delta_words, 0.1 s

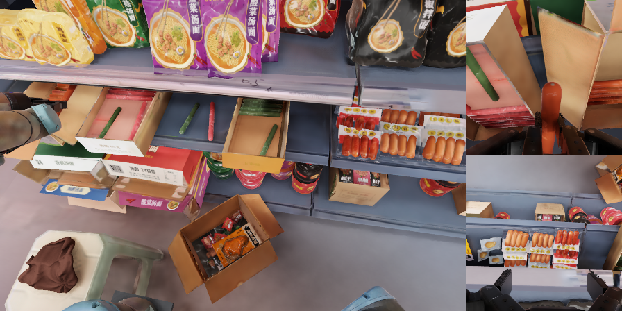R 410 319 229, 8 87 48, -99 0 15, 88. L -621 586 602, 24 69 68, -94 0 34, 18. Camera 745, -8 84 53, 100 9 0

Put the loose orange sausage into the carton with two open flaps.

L left 75 down 4 away 15 tipaway 0 close 11
